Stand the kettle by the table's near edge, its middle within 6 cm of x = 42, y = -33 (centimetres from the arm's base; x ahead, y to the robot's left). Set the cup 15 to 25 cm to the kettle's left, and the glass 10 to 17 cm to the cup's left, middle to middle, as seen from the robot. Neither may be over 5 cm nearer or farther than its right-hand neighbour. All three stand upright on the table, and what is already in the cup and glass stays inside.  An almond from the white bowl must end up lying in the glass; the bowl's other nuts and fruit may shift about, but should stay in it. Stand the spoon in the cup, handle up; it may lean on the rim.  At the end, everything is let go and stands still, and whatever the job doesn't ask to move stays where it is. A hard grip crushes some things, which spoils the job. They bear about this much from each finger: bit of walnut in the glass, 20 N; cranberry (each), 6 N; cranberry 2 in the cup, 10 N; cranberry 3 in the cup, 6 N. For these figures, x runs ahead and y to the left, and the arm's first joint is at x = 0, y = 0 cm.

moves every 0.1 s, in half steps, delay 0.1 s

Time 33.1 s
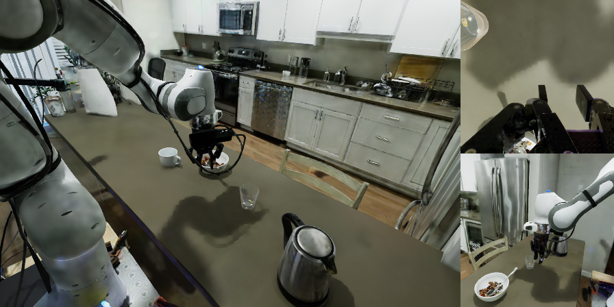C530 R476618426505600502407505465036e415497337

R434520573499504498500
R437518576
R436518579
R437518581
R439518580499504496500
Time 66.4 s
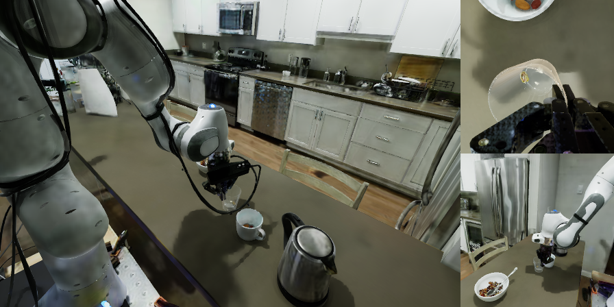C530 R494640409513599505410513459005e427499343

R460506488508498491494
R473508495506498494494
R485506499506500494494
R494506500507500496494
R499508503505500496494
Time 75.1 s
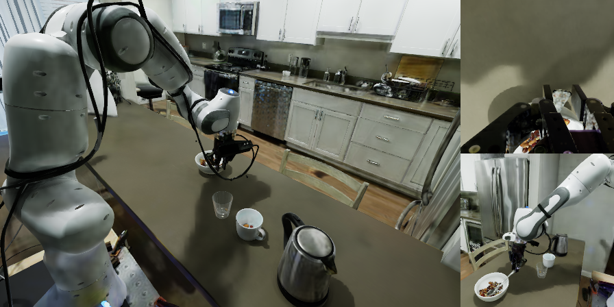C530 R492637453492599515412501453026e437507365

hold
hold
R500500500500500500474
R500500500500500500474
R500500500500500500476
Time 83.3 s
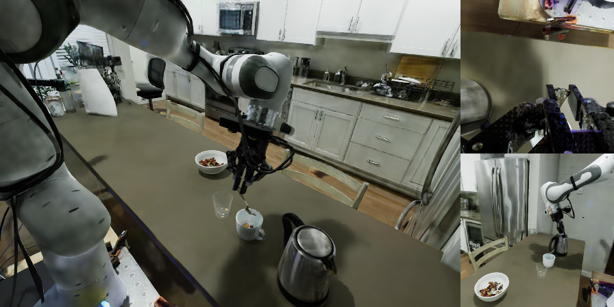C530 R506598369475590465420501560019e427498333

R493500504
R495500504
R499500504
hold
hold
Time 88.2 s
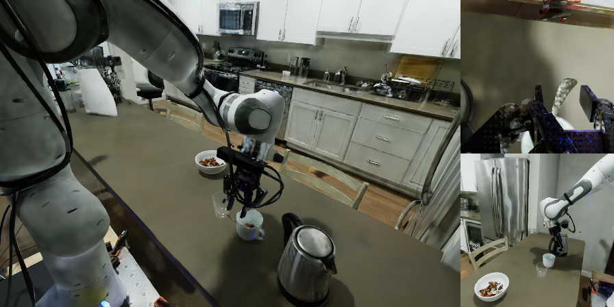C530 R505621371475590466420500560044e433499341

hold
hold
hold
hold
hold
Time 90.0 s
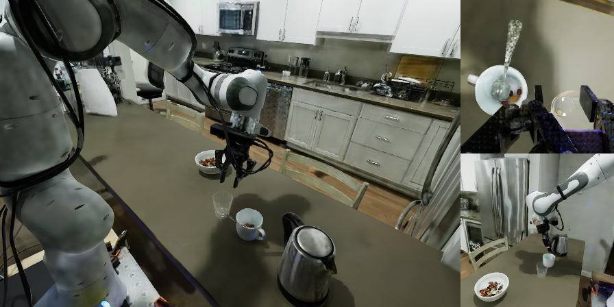C530 R499615400480592466410496544041e432501349

R481526593498472511475
R481526593498472511485
R482526595498470511493
R482528595498470511500
R481528598498472511500
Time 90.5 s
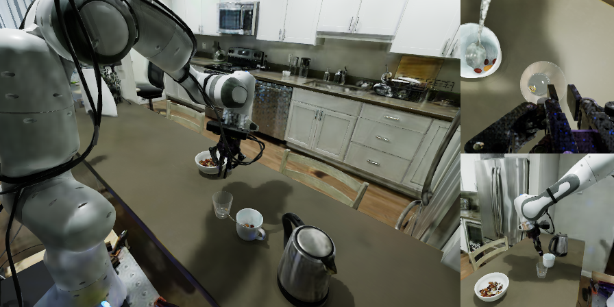C530 R493619416482592465405493529016e434504358

R479530598498472511500
R478530596498472511500
R478530596498472511500
R476530597498472511500
R476530595496472512500
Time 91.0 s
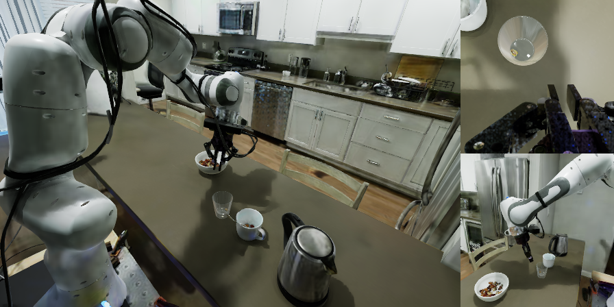C530 R488623433485592464402490515016e436509368

R476530595496470512500
R476532595496470512500
R476532595496472512500
R475534593494472513500
R474534596494472513500
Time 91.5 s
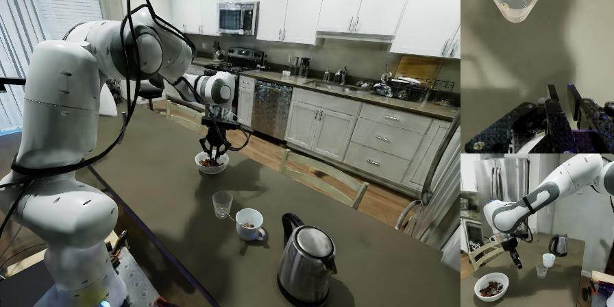C530 R482627452489592464401487498016e438517379

R476534595496472512500
R476538595496472512500
R477542593496470512500
R479542586494472513500
R488536563493478511500
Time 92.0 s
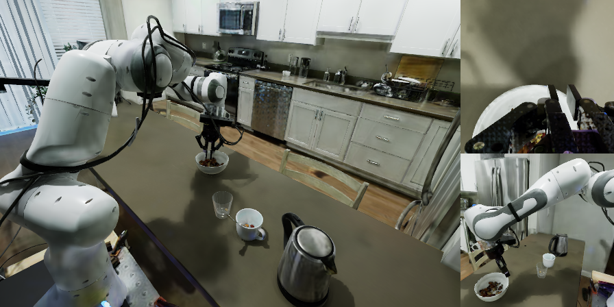C530 R476631467490593464403483484016e439525388

R494540551494480508500
R498542539494482506500
R500542532494482506500
R500540525494484506500
R501536521493484504500
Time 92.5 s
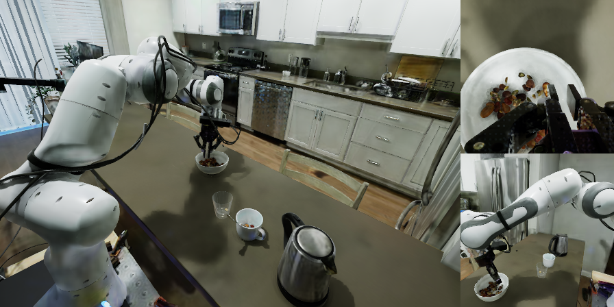C530 R474637476491593464405481476016e440533395

R501532516493486504500
R502528512492486503500
R503526509492486503500
R504526507492488503500
R506526506492488503500
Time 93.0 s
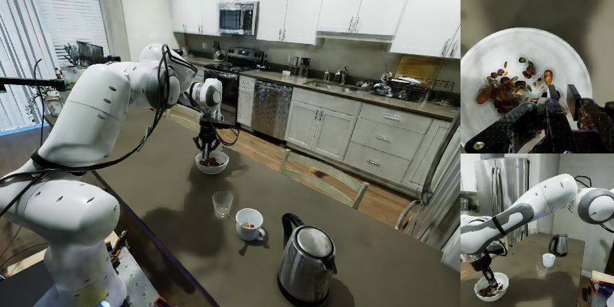C530 R473640479491593464406480473016e440536397

R507522502491488503500
R508518499491490503500
R509516497492490501500
R509514495492492501500
R508514493492492501500
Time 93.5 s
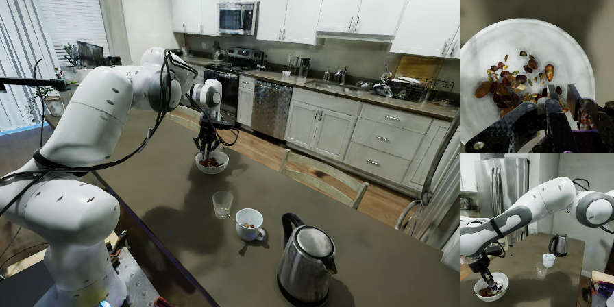C530 R473641480491593464406479471016e440539399

R508514493492492501500
R509514495494494500500
R508510497
R504504501
hold
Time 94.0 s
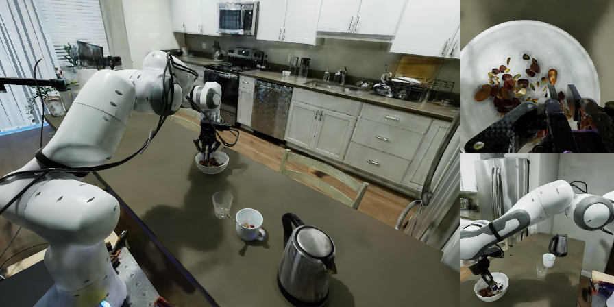C530 R473643480492591460407479469016e441541400

R502496499
R501496497
hold
R497498497
R497498497
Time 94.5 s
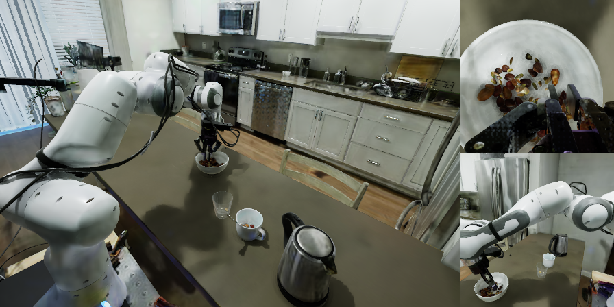C530 R474643480492591460407478469016e441542400

R497498497
R499498496
R499498496
R499498496
R504508480500496500500
R509518463498494501500
R509518465499494503500
R512522466503494501500
R511522471504492501500
R508522474504492499500
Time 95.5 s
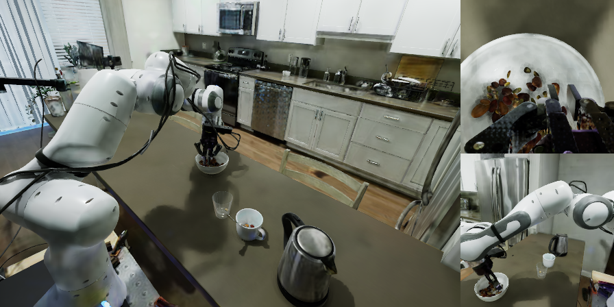C530 R475646474492590458409476466016e442540399

R502522480504494499500
R499520490
R498520494
R499518498
R498516505
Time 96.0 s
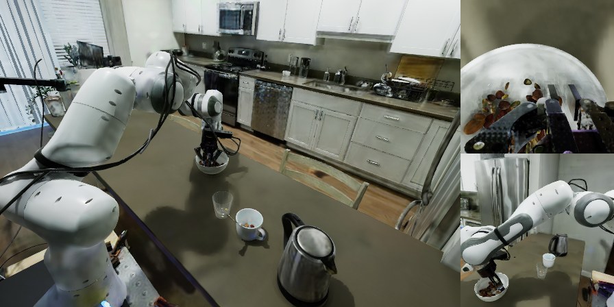C530 R475650471492590457410476465016e442539398

R497514510
R498510511
R499510511
R501510510
R501510510
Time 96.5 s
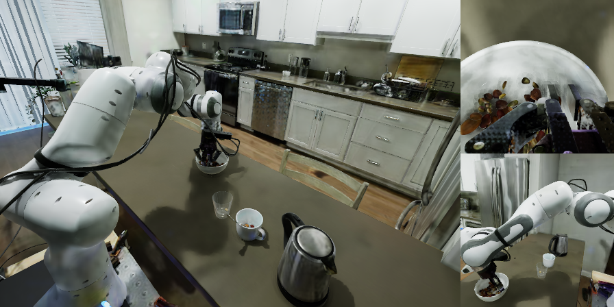C530 R474650472492590457410476465016e442539398

R501510510
R503510509
R502508506
R501506504
hold
hold
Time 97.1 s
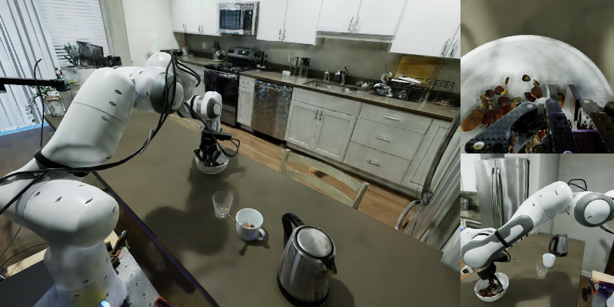C530 R474652473493591459410477464016e442539398

hold
hold
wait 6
R502500499500502500483
R502500499500502500483
R502500499500502500486
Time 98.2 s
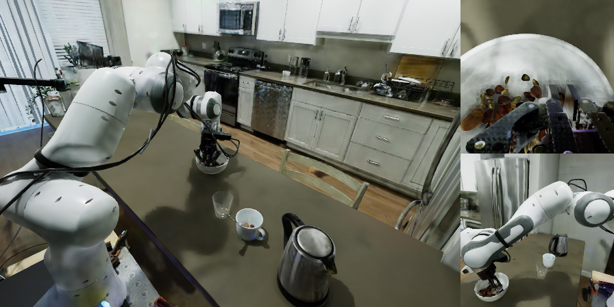C530 R475652473493591459410477464010e442539398

R500500500500502500490
R498500501500502500490
R498500501500500500490
hold
hold
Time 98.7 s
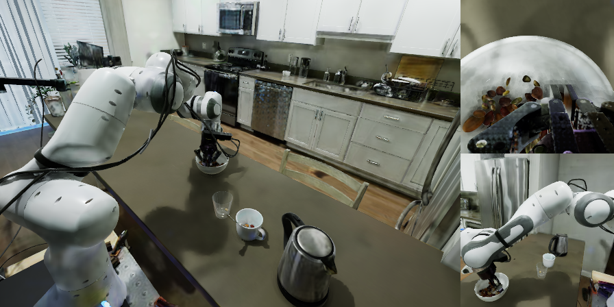C530 R475651473493591459409477464010e441538397

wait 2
R500480506
R501460510
R501422510
R500388506
R498404501
R497434497
R496468493
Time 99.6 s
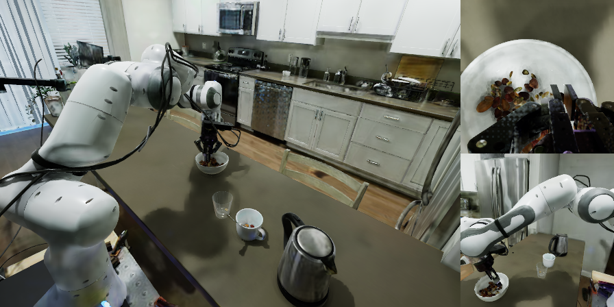C530 R475637475494592461409479464010e441535396

R495492491495500504490
R495500491495500504490
R496500495
hold
hold
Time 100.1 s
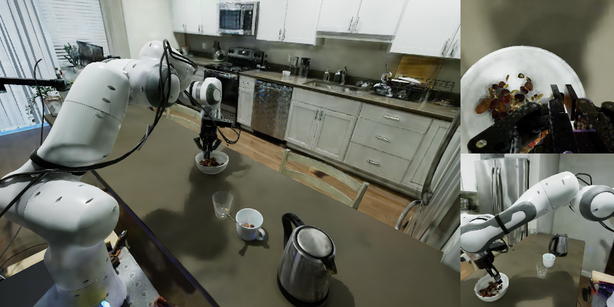C530 R475637473494591459409478464010e440534395

R499500504
R500500506
R500500506
R499500504
hold
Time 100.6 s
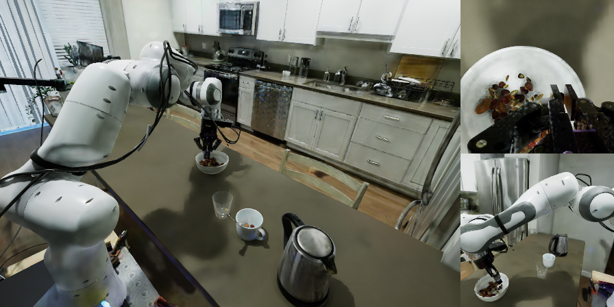C530 R475637474494591459409478465010e440535396

hold
hold
hold
hold
hold
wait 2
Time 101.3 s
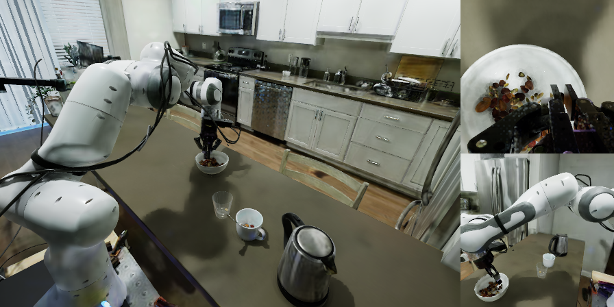C530 R475637474493591459409477464010e441534395

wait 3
R503494490
R506486481502500499490
R515482452508500499490
R521478425514498497490
R525476407520498495490
R524474390521498495490
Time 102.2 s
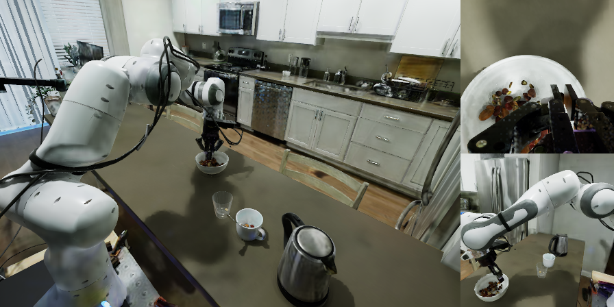C530 R479636469493592462410478463010e441529391

R520476381523498494490
R517480378521496495490
R515482378521496495490
R515484378521496495490
R517486382523498494490
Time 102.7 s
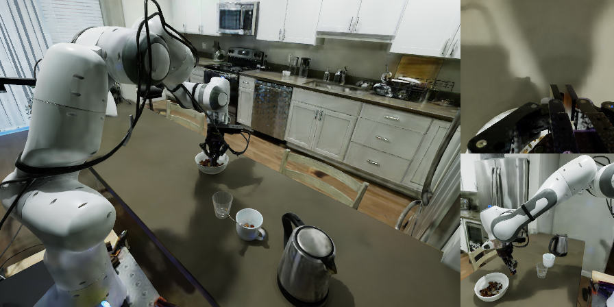C530 R485633452494596472410483460010e439514375

R517486382523498494490
R515484385523498494490
R514484387523496494490
R515484389523496494490
R515484389525496493490
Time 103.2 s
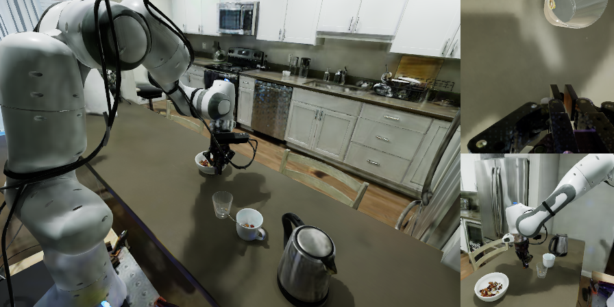C530 R491632434496598483410489458010e435505361

R513486396523498494490
R504488420520498495490
R501494434518498496490
R498498446517496494490
R500504451515496495490
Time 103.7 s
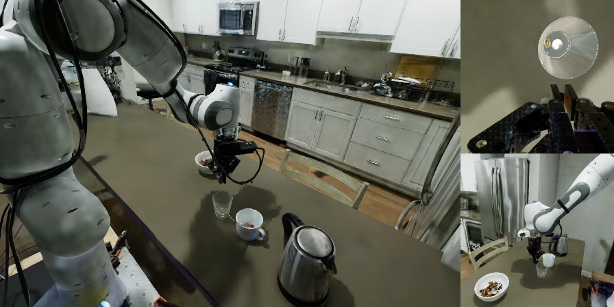C530 R495631420497600491410494457010e431501350

R500504456513498495490
R500502462513498495490
R500500468511498496490
R498498471511498496490
R499498473511498496490
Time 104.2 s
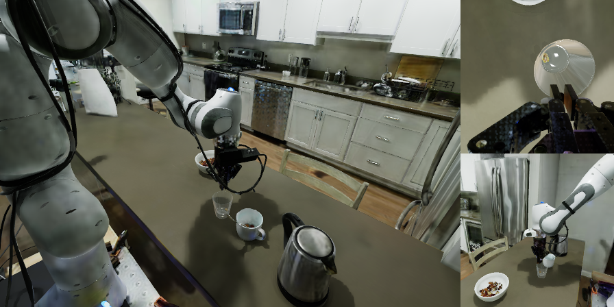C530 R496632414498600495410496456010e429500346

R500498475511498496490
R500498475511498494490
R497496480509498495490
R495496485509500495490
R494494489507500496490
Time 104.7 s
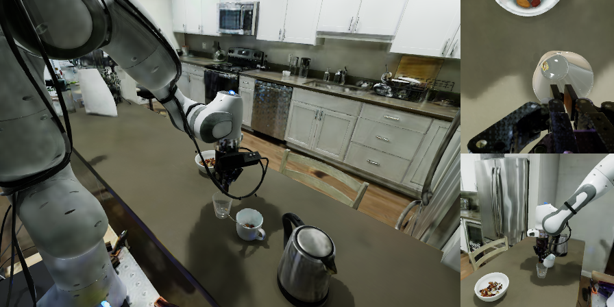C530 R497633411498600497410497456010e429499344

R493494492507500496490
R496494493507498496490
R496494493507498496490
R494494494506498498490
R494496496
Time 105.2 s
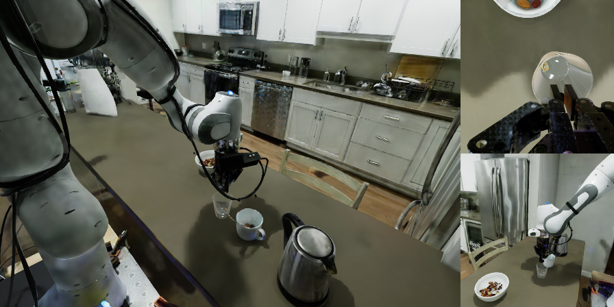C530 R497632410500600499411499455010e428499343

R496496499
hold
R499502503
R499502504
R499504504
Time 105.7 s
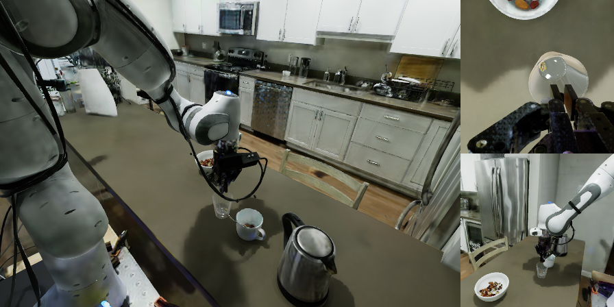C530 R496632410500600500411500455010e427499342

R501502504
R503502501
R503502501
R503502501
R503502501
R503502501
R500522500
R497542499
R497558499
R497562499
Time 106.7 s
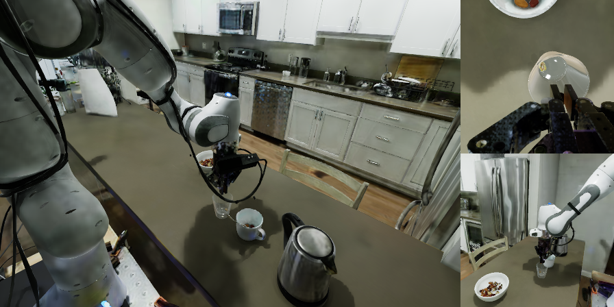C530 R496636410500600500411500455010e428499344

R497556499
R500538500
R500530500
R500524500
R498524501
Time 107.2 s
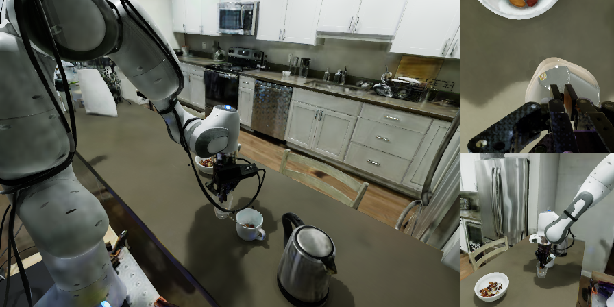C530 R496643410499600500411499455010e432501348

R498524501
R498520501
R496520501
R496520501
R496516501
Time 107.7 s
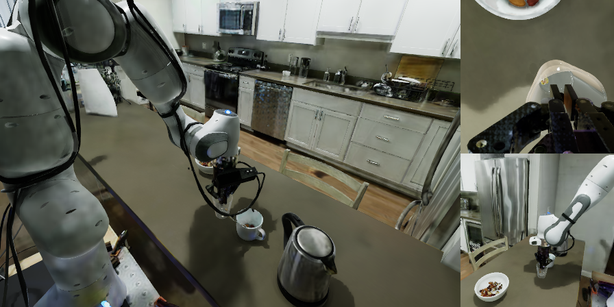C530 R496647410500600500411499455010e434501351

R496512501
R496508501502500499514
R496504501502500499506
R496504499500500500506
R496502499
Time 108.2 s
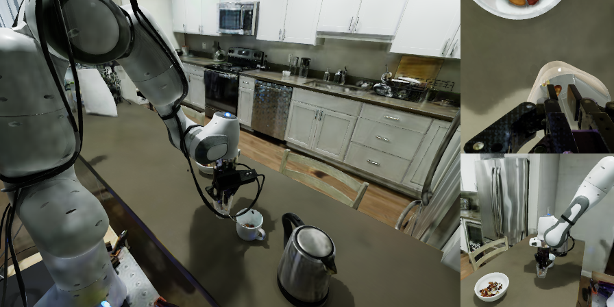C530 R496648410500600500411500455016e434502351

hold
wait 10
R502496499
R502492499
R502448499
R502404499
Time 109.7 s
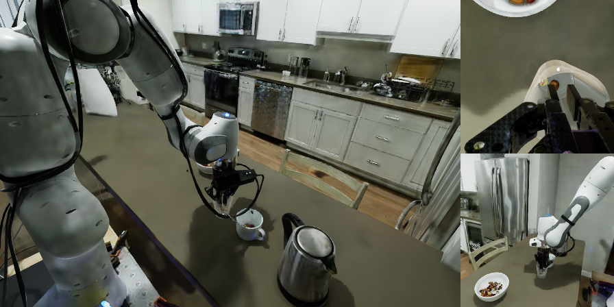C530 R495647410500600500411500455016e432501348

R499362498500500500540
R498334494499500498540
R498324488497500499540
R496326482496502499540
R497376480496502499540
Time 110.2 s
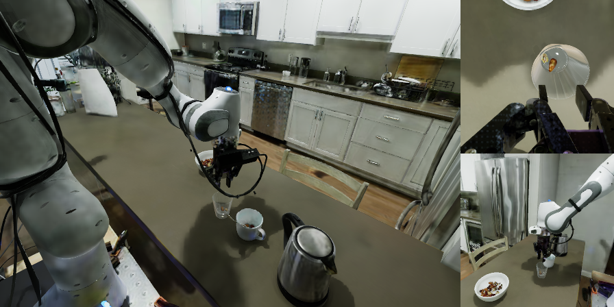C530 R495623412499600502411500455044e424498339

R500426481495502498540
R500470481493500498535
R500492481491500499527
R500498483492500501518
R502496482492502501510
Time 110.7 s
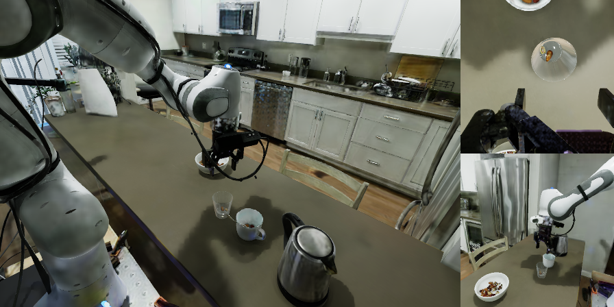C530 R495614411500600503411501455086e419497332

R504496486494502500500
R504494492
R504492499
R503494503
R501494504
